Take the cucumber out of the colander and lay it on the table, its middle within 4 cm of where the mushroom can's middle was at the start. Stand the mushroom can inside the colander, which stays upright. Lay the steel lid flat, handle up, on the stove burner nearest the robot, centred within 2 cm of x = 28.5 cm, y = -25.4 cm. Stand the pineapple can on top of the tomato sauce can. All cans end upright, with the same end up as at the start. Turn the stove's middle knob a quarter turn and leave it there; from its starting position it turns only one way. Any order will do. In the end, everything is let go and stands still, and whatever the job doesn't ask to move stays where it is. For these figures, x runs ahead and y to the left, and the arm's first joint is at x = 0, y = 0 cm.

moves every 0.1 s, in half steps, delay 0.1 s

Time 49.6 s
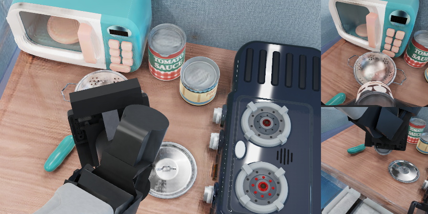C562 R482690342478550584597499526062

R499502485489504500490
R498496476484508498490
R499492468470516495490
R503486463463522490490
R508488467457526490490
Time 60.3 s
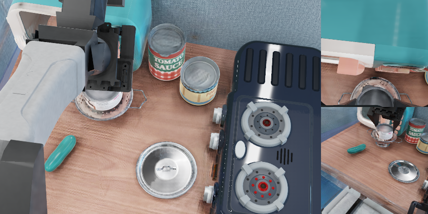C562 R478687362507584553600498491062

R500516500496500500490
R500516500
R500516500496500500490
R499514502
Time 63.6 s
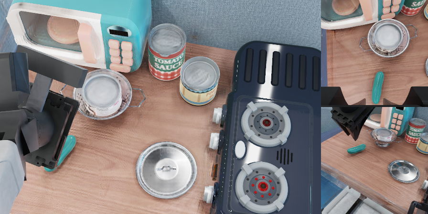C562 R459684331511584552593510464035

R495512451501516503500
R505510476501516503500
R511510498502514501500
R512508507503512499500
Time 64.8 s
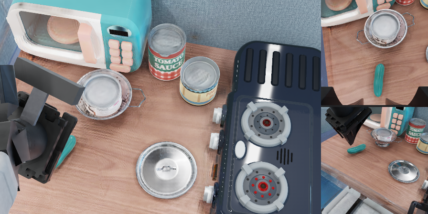C562 R457686328514585551590511457038

R511488517509508499500
R511490515508508501500
R511490515508508501500
R508490512508508501500
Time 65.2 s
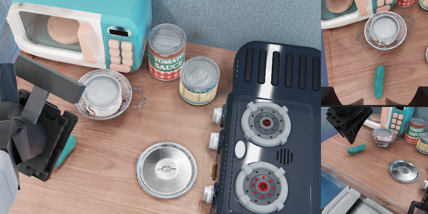C562 R457685329514584552589512456038

R503492510506504500500
R500494504
R501496503
hold
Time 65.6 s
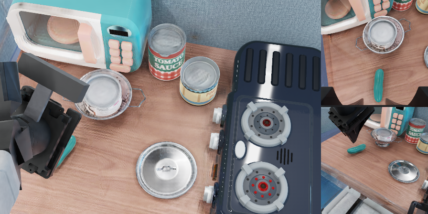C562 R458685331516583553588513454038

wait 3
R505512504494502498500
R508526512488504498500
R514542518480506497500
R514552520478508496500
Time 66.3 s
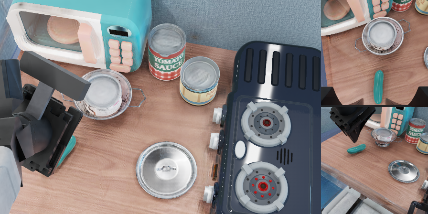C562 R459686332517584552587512453038

R511546515480506497500
R507538509484504496500
R507532509488504498500
R508530507488504498500
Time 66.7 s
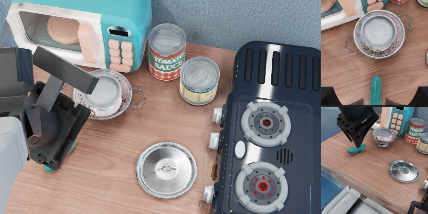C562 R460692334520588543586506449038

R506530507488502498500
R504524506490502498500
R503524503492502499500
R506526502490502498500
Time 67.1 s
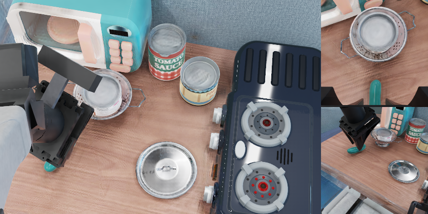C562 R461695335521590539585503448038

R506528502490502498500
R504526501490502498500
R502520501492502499500
R500514500
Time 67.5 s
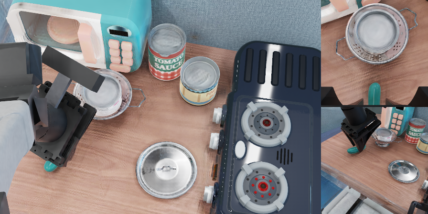C562 R462697336521591537585501447038

R500512500
R501512496
R501514496
R501512496
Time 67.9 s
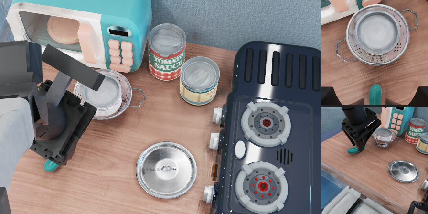C562 R462697336522591536585501447038

R501508496
hold
hold
hold
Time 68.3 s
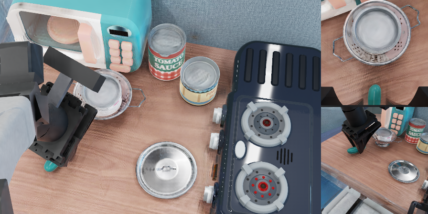C562 R462699336522591534585500447038

R499500497500498500461
R498500499500498500461
R499484497508498501476
R501466496516500502482
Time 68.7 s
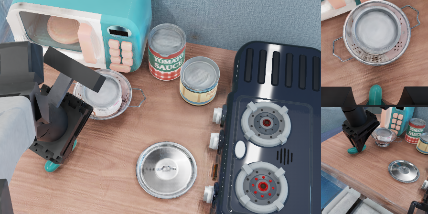C562 R462699336522591534585500447018

R518462481518512503482
R534462466516526504482
R548482445509538504490
R554500431501544503490
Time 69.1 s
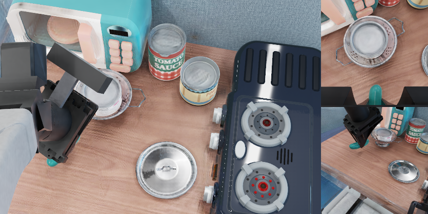C562 R465692336524588542580507441018

R551512421497544503490
R543514426494538504490
R535512436494532504490
R519512449495522502490
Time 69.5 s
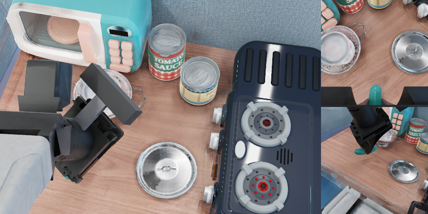C562 R474692329531587538565509425018

R511520455490516503490
R507526460487512501490
R507530460484512503490
R507532460482510502490
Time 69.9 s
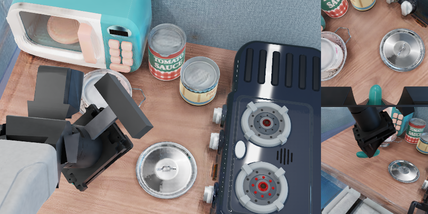C562 R477692326534588534558509419018

R503538463480506501490
R500538466480504501490
R497538469480502503490
R496532471482500502490
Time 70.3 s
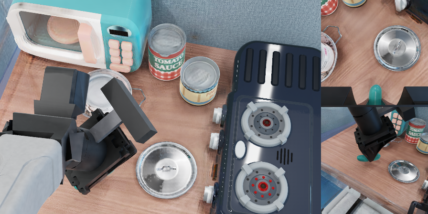C562 R478695325535589529555505417018

R497524473487500501490
R496516477489500500490
R498512478491500501490
R498512478491500501490
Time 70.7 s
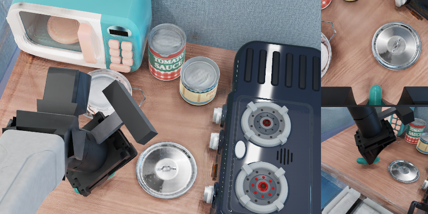C562 R478697324534590526555503416018

R495512479491500501490
R497512480493500502490
R496510483493500502490
R497510486
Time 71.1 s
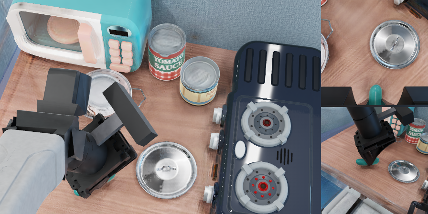C562 R478697323534591524555501416018

R497506490
R498504495
hold
hold
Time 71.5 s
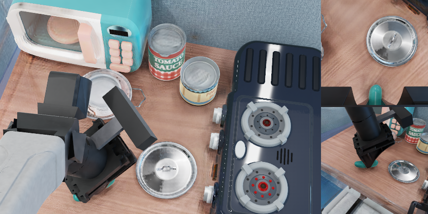C562 R477698321534591522555500416018

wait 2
R499500502502500501526
R499500502502500501526
R499500502502500501524
R500498504
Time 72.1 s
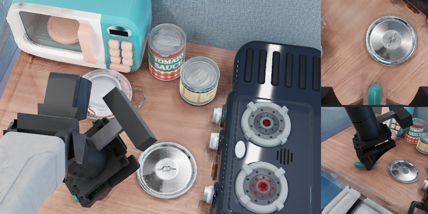C562 R477698321534592521554499416042

R500498504
R500498504
R500498504
R500498504
R500482504511500500500
R500466506520500499500
R514442509528508500500
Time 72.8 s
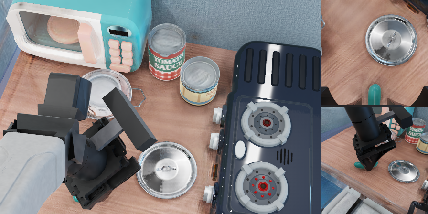C562 R477698320534591522554500416044

R528424517535516503500
R547428522526530510500
R559436526515536516500
R563446532507538522480
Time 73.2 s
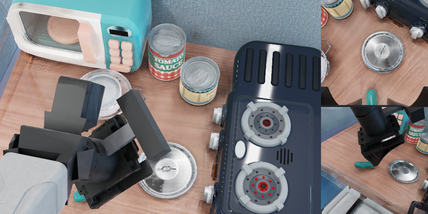C562 R484690321538588530544511411044

R558460533502534524480
R535478520498524523492
R525486514497518520508
R517488511497514520500
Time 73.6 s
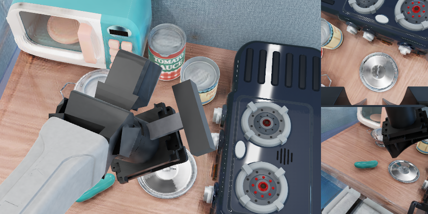C562 R495685326536590524524516404025

R520488514497514518500
R518488513499512515500
R514488514500510513500
R505488510500506511500
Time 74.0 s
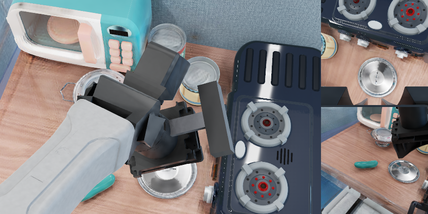C562 R500685327532593519515515402023

R507488511501506509500
R507488511501506509500
R512488513501506509500
R514488514501506509500
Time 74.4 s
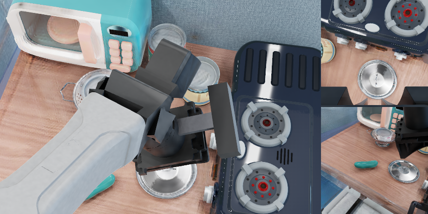C562 R501685327530594517511515402023

R508488512501504509500
R502488511502502507500
R496488509502500507500
R496488509
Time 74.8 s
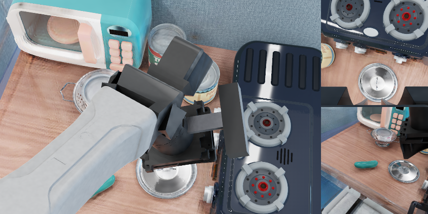C562 R503685328529594516508514401023

R496488509
R498488510
R499490508
R499494504
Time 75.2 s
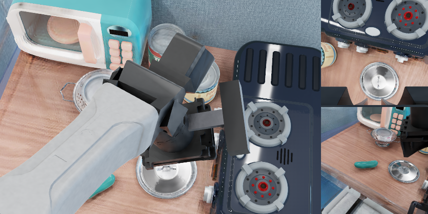C562 R503683329527595517508515401023

hold
hold
hold
hold
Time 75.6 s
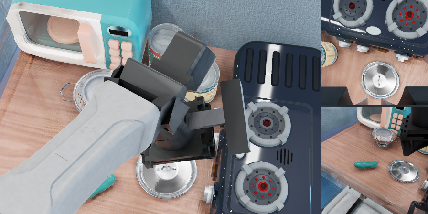C562 R503683329526595517508515401023

hold
R506516502496502500500
R508532501490502505500
R511548500485502507500
R513550500485502507500
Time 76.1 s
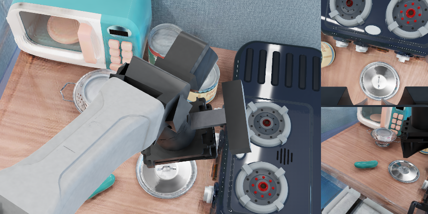C562 R503686329524596513507512401023

R511538500489502507500
R510528502492502504500
R510522502493502502500
R507520503
